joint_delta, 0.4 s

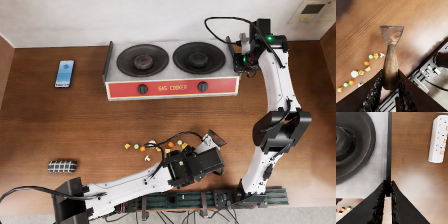R joints -4 123 122 -71 -1 -4, 488 -277 184, 31 -1 -95, 1 -100 1, 8. L joints -73 88 68 -47 -11 -25, 140 -80 155, 30 -31 -90, -72 -70 0, 30. Camera 31 23 899, 36 -1 -93, -3 -100 -1

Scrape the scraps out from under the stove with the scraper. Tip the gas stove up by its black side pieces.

R500500500500500500492 L484483445567497530470
